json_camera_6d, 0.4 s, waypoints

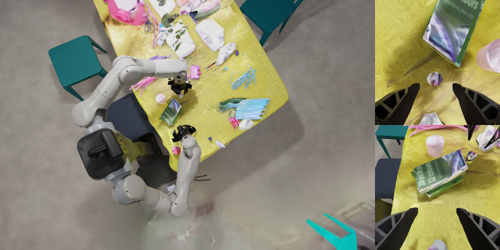R -49 27 1307, -30 -39 87, 86 -50 8, 61. L -49 -216 1376, -6 36 93, -98 -18 1, 51. Camera 1429, 1 -11 -99
{"right": {"position": [-0.049, 0.027, 1.307], "rotation": [-0.401, -0.774, -0.490, 0.864, -0.497, 0.078], "gripper": 0.061}, "left": {"position": [-0.049, -0.216, 1.376], "rotation": [-0.173, 0.916, -0.361, -0.983, -0.183, 0.005], "gripper": 0.051}}

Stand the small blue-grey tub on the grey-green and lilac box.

{"right": {"position": [-0.017, 0.073, 1.259], "rotation": [-0.399, -0.819, -0.412, 0.887, -0.459, 0.054], "gripper": 0.062}, "left": {"position": [-0.049, -0.216, 1.376], "rotation": [-0.173, 0.916, -0.361, -0.983, -0.183, 0.005], "gripper": 0.050}}
